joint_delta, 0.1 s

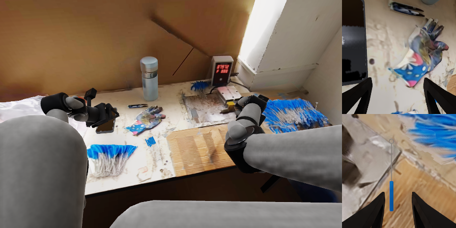R joints -23 -29 53 -68 -24 42 15, 602 -308 25, 39 -37 -84, -68 -73 1, 33. L joints -4 23 22 -99 32 77 -24, 559 322 99, 55 -39 -74, 4 -87 49, 62. Torso joints 640. Base. Camera 66 57 629, 70 1 -72, 1 -100 0

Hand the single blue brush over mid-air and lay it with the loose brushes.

R500498500500500500497499 L500500500500500500500499 B500500500
